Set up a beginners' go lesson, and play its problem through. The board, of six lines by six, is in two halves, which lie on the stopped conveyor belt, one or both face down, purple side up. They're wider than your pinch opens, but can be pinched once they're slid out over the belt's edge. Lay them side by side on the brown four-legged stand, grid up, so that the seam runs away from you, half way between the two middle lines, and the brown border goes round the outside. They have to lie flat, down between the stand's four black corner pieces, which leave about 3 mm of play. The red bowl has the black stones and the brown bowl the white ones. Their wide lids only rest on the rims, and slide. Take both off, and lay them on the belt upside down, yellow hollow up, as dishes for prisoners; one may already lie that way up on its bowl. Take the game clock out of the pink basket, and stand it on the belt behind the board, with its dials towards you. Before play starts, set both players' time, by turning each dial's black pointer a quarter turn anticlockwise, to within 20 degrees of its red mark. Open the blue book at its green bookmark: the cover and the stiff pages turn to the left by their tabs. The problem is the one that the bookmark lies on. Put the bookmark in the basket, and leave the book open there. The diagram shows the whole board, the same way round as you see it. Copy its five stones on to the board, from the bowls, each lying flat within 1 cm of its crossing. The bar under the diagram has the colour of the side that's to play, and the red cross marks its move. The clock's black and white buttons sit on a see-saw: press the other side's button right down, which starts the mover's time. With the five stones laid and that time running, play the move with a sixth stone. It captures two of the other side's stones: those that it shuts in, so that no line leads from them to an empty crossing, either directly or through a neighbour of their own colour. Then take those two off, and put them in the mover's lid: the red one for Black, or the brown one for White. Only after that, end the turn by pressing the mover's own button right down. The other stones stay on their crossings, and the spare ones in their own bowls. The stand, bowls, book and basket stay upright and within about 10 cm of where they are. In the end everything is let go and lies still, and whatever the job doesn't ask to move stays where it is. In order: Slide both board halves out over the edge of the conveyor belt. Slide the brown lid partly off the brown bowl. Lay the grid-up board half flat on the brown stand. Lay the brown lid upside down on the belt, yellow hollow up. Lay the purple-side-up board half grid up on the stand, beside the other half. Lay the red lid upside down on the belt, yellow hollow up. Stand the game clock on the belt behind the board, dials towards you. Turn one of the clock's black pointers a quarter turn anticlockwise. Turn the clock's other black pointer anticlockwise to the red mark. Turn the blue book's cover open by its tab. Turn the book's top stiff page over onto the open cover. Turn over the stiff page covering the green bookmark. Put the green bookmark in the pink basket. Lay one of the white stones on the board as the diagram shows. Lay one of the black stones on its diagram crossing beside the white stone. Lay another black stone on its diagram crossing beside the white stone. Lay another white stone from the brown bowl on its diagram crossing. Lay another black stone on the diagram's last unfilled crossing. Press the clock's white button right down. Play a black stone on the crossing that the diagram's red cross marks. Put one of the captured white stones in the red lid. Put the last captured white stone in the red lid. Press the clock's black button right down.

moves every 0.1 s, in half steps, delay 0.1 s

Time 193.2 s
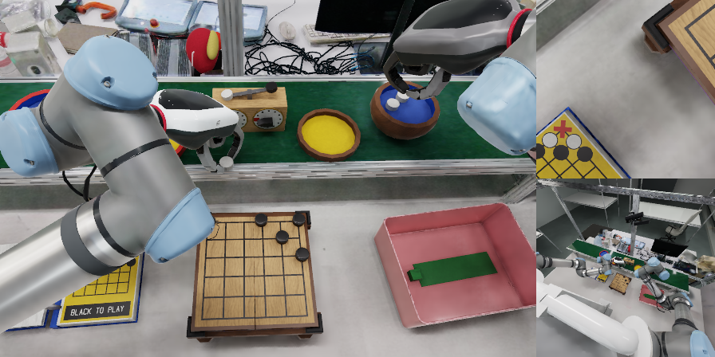C559 R567609362477597487452501588000 L484644350548584473540507591027

L369482575500478500490
L369490575500478500490
L389502565500482500490
L406506554500484500490
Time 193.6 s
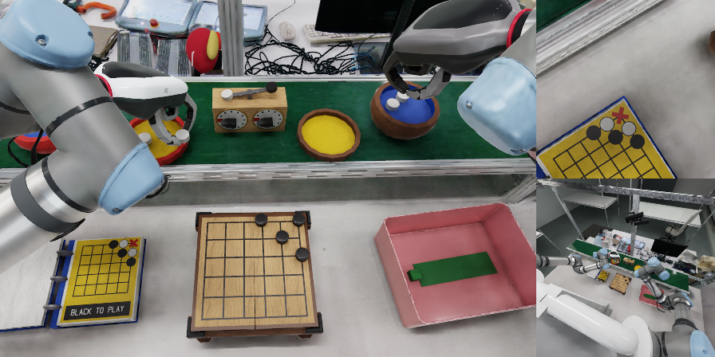C559 R567609362477597487452501588000 L461641364551584479527507596027

L446528531500492500490
L469546518
L488550505
L495540502
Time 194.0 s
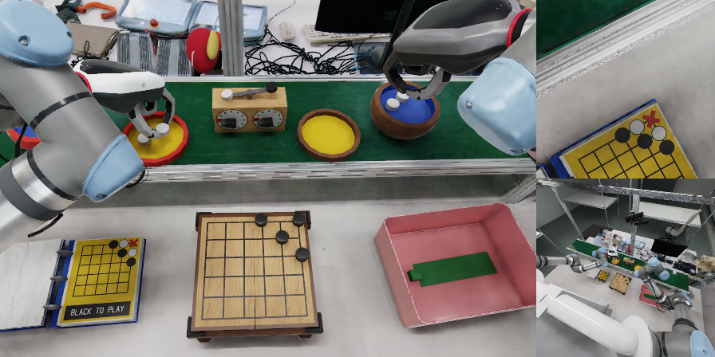C559 R567609362477597487452501588000 L451646370552584482522507597027

L498528499
L497524501
L498514499500498500521
L498508499500498500521
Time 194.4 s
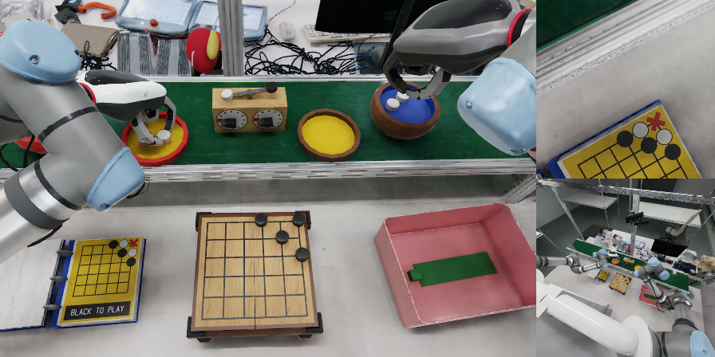C559 R567609362477597487452501588000 L451651370552584482522507597027

L500502500500498500516
L500500500500500500505
L500500500500500500505
L500500500500500500505
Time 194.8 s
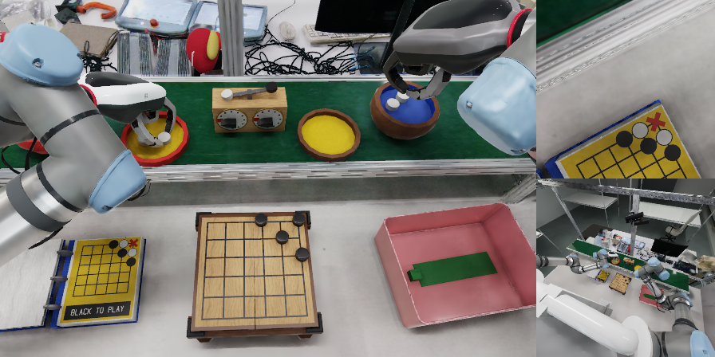C559 R566609363477597487452501588000 L451651370552584482521507597030

L500500500500500500505
L500500500500500500505
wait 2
R486502506 L500486500
R470502512 L500474500
R430508528499498502500 L496438496502502501507
R401512538498496504500 L489412495504504504507
R370514549497494505500 L469390478509508513520
R360514553497494505500 L451386464512512521519
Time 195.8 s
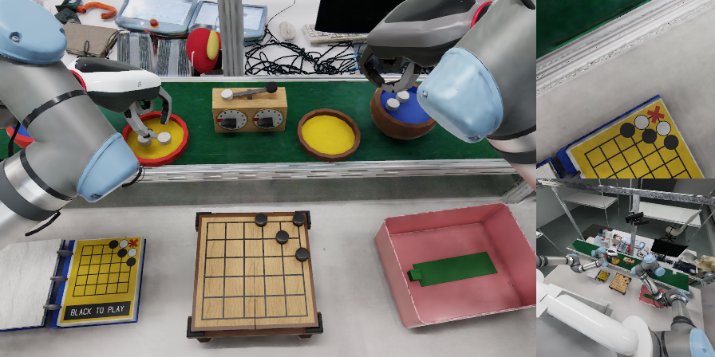C559 R554610368476596486451501587000 L449641368550585483523507597036

R352516555496494507500 L437382453516516526525
R352516555496494507500 L434382453516518526520
R355516553497494505500 L439394456515516523521
R360516553497494505500 L445404462513514522516
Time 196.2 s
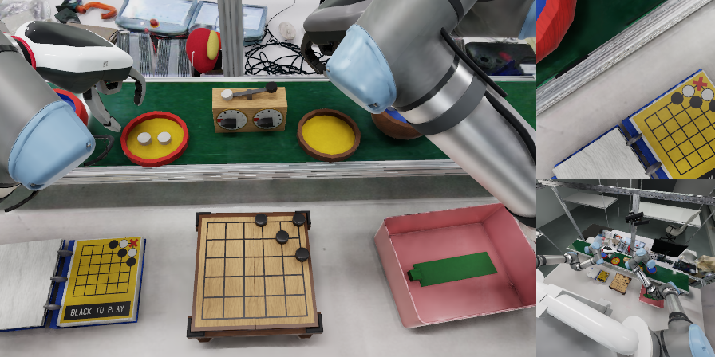C559 R528612378473595483448500585000 L438620360534593486531502595063

R391532539498494504500 L463432475510508516513
R419548529 L475452483508506511508
R459554511 L489478495503502504506
R479548505 L495488497502502501505
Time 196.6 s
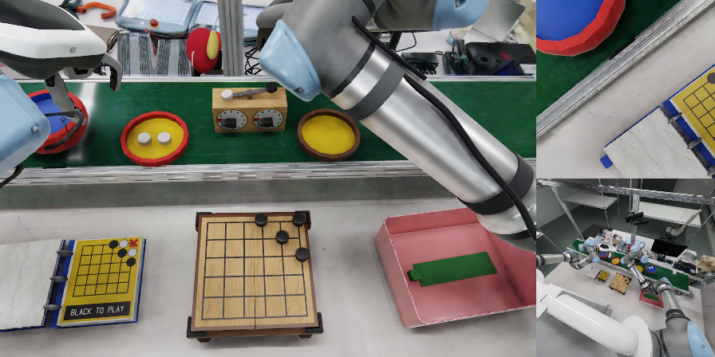C559 R510619386472594481445500584000 L432609355525596490537500593075

R495528497 L497498501500500500505
R499518497
R499508497
R501506498
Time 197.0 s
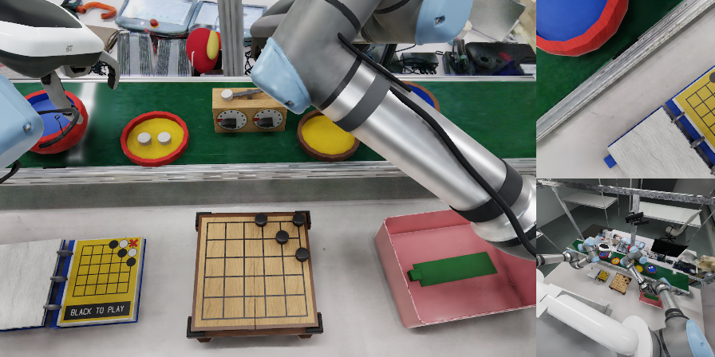C559 R508623386472594482445500584000 L432608355524597490537500593075

R501506498
R501504498
hold
hold
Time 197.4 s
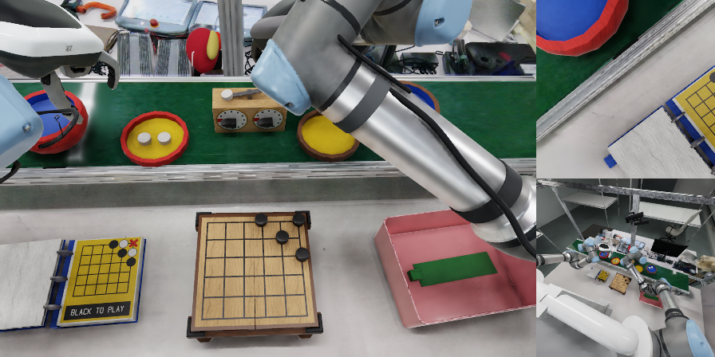C559 R508623386472594481445500584000 L432608355524597490537500593076

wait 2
R500508500
R500516500
R502526501
R504530500
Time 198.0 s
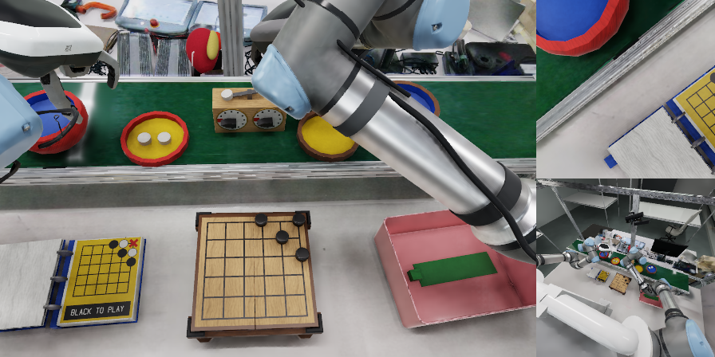C559 R508625386472594481445500584000 L432608355524597491537500593076

R504534500
R504532500
R502524501
R502518501
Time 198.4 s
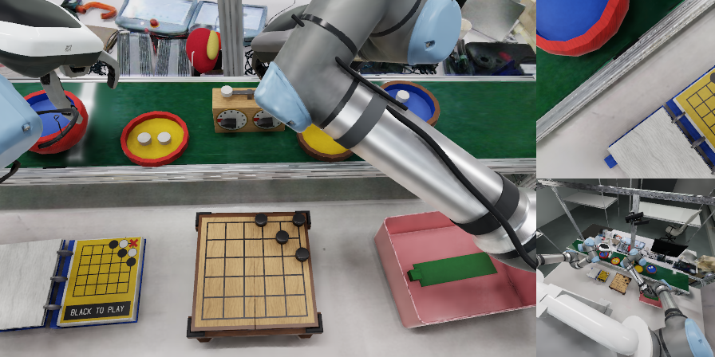C559 R509630386472594481445500583000 L432608355524597491537500593076

R502512501
R500510500
R503506499
R503504499
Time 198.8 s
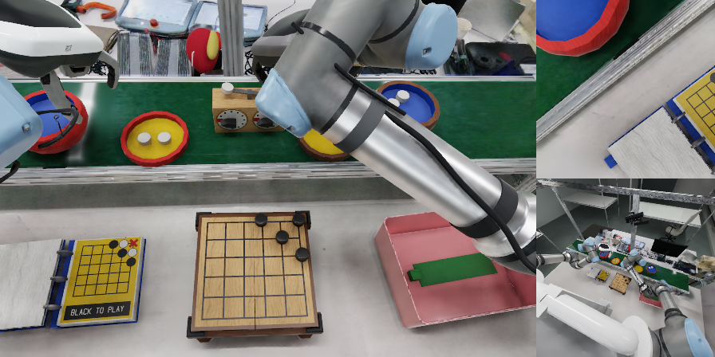C559 R509632386472594482445500584000 L432608355524597491537500593076

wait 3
R502490501
R502476501
R507444495498500499514
R512416495500500500509
R537412476503502499519
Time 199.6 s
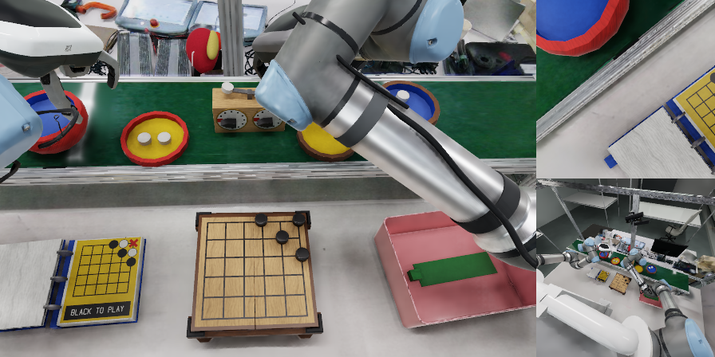C559 R510628385472594481445501584002 L432608355524597491537500593076

R560426461504504497518
R583442445504506496530
R591450443503508495525
R595454440503508495532
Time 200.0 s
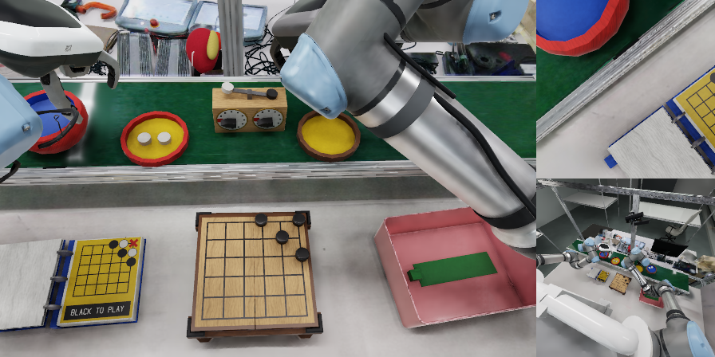C559 R520615377474595483447501585029 L432608355524597491537500593076

R595452440504508496525
R591454443504506496530
R585456446504506496522
R562468462502504496518
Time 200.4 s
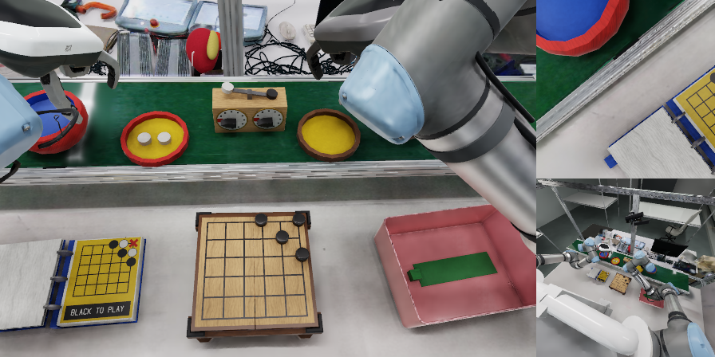C559 R537607366476596486451500587064 L432608355524597491537500593076

R542478474502504496512
R521488490501502498507
R510492498
R504496502
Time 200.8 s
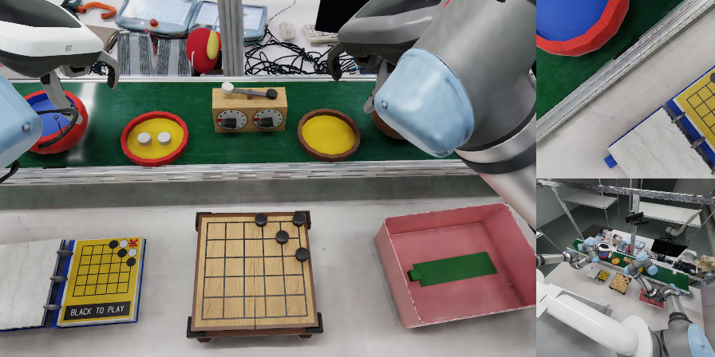C559 R544604361478597487452501588075 L432608355524597491537500593076

R501496503
R504496502
R503496504
R502498501
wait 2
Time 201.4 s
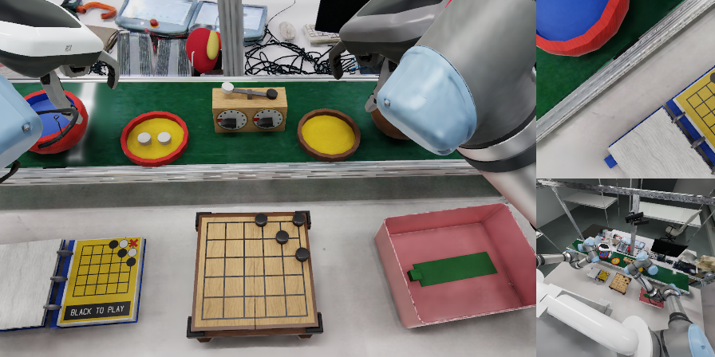C559 R544604361477597487452500588075 L432608355524597491537500593076

hold
hold
hold
hold
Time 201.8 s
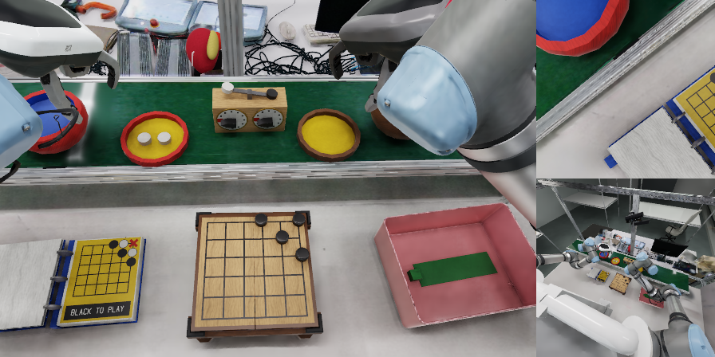C559 R544604361477597487452500588075 L432608355524597491537500593076

hold
hold
hold
hold
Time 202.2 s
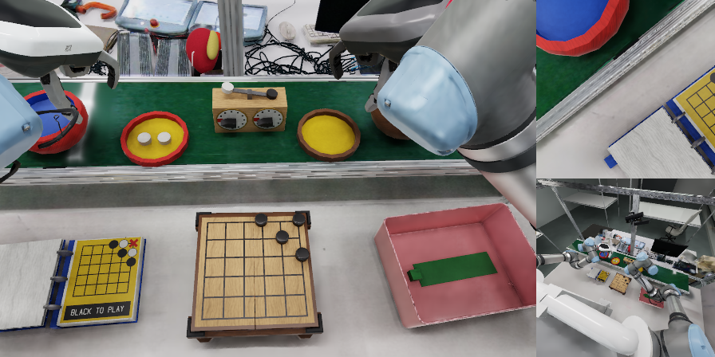C559 R544604361477597487452500588075 L432608355524597491537500593076

hold
hold
hold
hold
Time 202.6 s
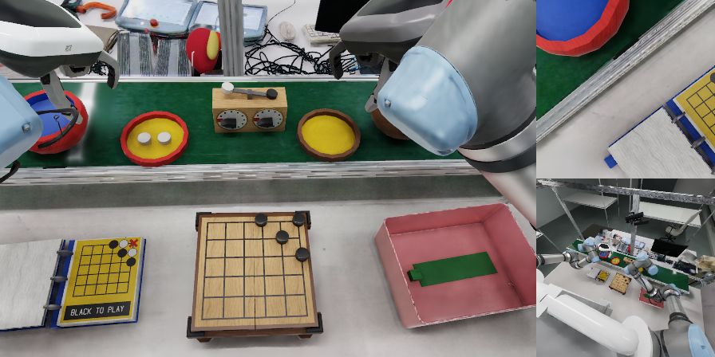C559 R544604361477597487452500588076 L432608355524597491537500593076

done
